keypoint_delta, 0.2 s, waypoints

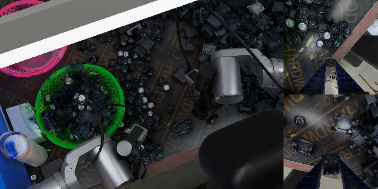R 201 1161 275, -5 100 -4, 80 6 59, 40. L -29 1148 117, 19 97 11, 86 -11 -49, 23. Camera 1211, 0 96 28, 100 0 0

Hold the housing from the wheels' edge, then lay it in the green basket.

R501479513495494499457499463 L504489505490500514522497493
